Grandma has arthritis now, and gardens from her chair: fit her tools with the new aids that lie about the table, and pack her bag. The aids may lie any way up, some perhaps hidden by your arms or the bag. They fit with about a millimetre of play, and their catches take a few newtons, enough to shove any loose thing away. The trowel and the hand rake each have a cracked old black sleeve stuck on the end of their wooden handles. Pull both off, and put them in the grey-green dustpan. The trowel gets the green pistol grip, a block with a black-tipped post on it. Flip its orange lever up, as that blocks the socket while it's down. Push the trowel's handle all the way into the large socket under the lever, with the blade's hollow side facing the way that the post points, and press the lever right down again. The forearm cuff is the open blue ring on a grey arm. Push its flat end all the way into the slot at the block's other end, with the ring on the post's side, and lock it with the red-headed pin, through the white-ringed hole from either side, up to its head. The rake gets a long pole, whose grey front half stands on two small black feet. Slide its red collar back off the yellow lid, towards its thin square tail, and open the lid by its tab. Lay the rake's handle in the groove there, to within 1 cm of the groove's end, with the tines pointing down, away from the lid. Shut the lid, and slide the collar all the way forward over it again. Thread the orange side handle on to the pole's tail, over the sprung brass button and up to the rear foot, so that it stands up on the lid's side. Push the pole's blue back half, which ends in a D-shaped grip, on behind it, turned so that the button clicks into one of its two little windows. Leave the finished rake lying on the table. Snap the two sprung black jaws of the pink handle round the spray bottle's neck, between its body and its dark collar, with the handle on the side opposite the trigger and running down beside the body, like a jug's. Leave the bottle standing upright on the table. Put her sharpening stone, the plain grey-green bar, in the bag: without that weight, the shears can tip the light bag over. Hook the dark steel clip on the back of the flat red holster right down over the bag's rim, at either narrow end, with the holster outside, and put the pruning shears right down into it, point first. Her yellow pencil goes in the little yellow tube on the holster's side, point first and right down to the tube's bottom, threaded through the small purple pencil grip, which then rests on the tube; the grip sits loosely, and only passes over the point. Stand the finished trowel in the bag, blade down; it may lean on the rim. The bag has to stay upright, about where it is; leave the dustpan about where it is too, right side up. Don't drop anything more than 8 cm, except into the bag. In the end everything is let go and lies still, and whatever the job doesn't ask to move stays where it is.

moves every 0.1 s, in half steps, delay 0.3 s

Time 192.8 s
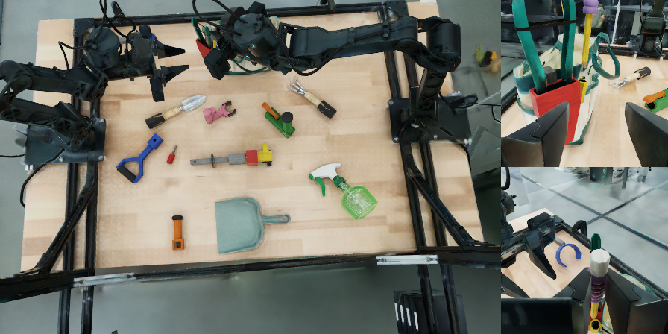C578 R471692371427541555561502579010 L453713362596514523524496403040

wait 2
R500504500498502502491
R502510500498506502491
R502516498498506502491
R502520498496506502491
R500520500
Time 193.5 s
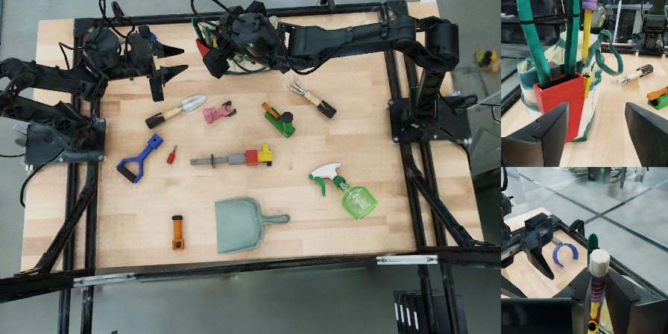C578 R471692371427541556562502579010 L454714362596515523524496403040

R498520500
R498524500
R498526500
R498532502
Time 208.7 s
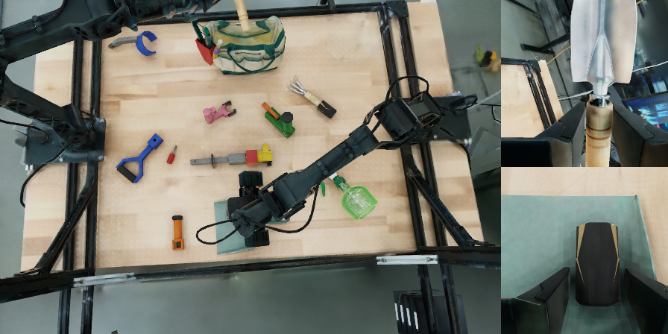C578 R485748269452587494490502600040 L489650368589518542532410471017

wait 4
R508488501
R516474503
R539450513504494500500
R556432524506490502500
R574454554516470503500
R582482580526454504500
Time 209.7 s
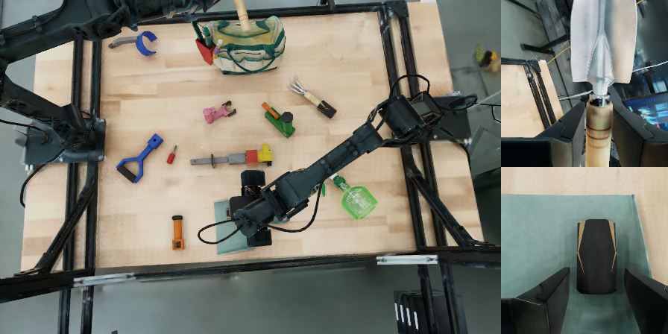C578 R487744269452588494490502599040 L489650368589518542532410471017

R587496595536440505500
R588494591538436507500
R586490588542426507500
R586490590548418507500
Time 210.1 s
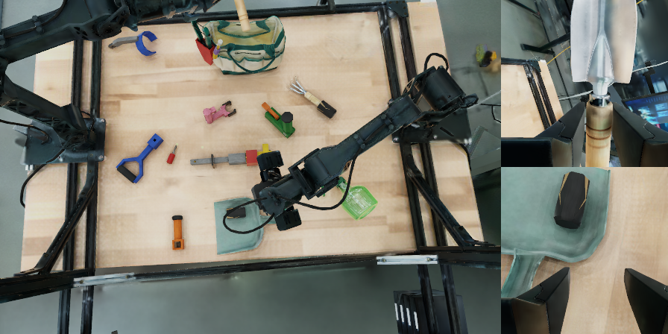C578 R502736280452587493467489594040 L489650368589518542532410471017

R576488584551412510505
R568490579553410512505
R559488570555408514505
R553488566555410514500
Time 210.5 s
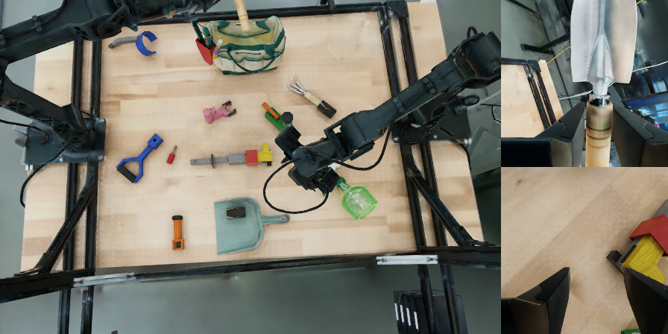C578 R522734299450587493423460550041 L489650368589518542532410471017

R544486557557410514500
R540486553559410514500
R527486546561410514500
R515488543559414514500
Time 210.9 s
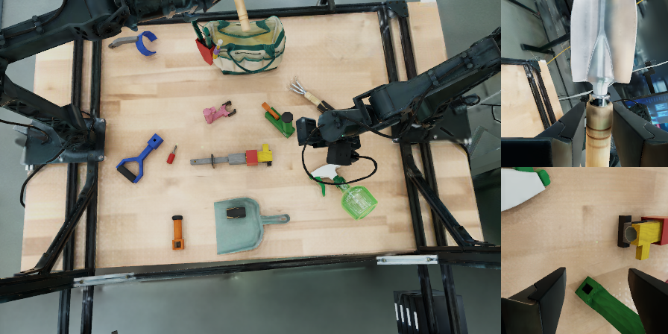C578 R535732312447584492418446479046 L489650368589518542532410471017

R489486539561414516500
R471486538563414517500
R458486531555426514505
R452488525545440511505
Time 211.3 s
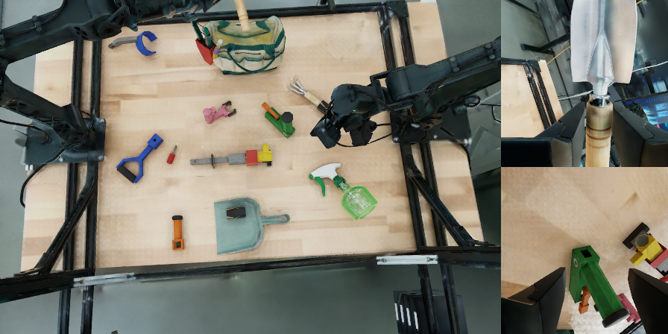C578 R539731323443582492456462419046 L489650368589518542532410471017

R469494512524470506500
R490498503510490503500
hold
hold
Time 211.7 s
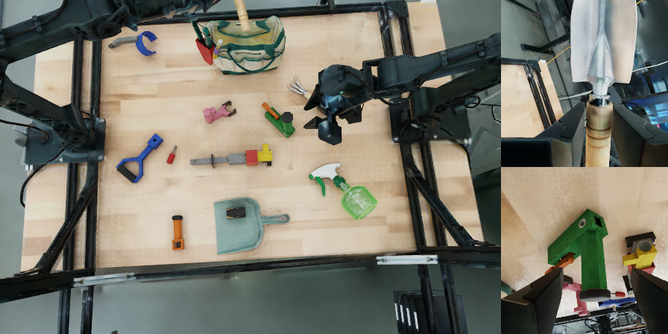C578 R531729329439579492498489401050 L489650368589518542532410471017

hold
hold
hold
hold
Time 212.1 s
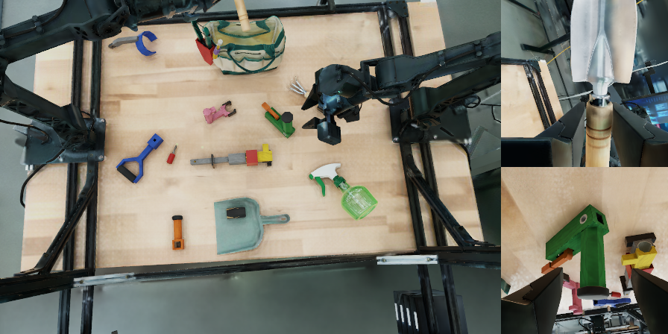C578 R531729329440579492497488401050 L489650368589518542532410471017

hold
R488512499
R476524498500500502500
R464536497
R460544497
R464540497
R470534496
R478522496
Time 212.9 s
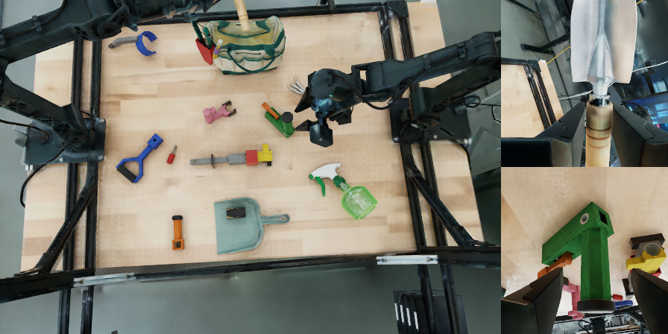C578 R526735329439579492497488401050 L489650368589518542532410471017

R486516497
R494506500498500502460
R498502500498500502460
R500500500500500500461
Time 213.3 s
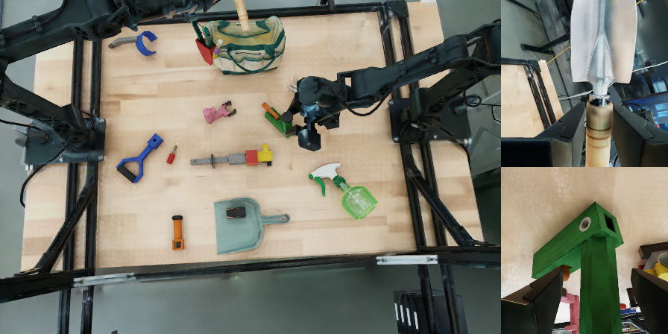C578 R521741328439579492497488401050 L489650368589518542532410471017

R500500498500500500476
R498498498500500500476
R500500500500500500476
R498476500
